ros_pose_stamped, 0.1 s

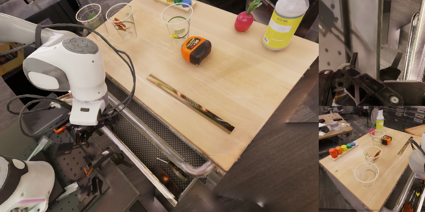R 221 -7 -99, -43 -1 -90, 90 3 -43, 87. Camera 320 -372 451, 20 46 -86, 71 -68 -20
pose: {position: {x: 0.2215, y: -0.0075, z: -0.0991}, orientation: {x: -0.679, y: -0.700, z: 0.160, w: 0.155}}
gripper: {position: 0.0870}

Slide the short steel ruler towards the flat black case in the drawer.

pose: {position: {x: 0.2206, y: -0.0094, z: -0.0980}, orientation: {x: -0.680, y: -0.699, z: 0.158, w: 0.153}}
gripper: {position: 0.0872}
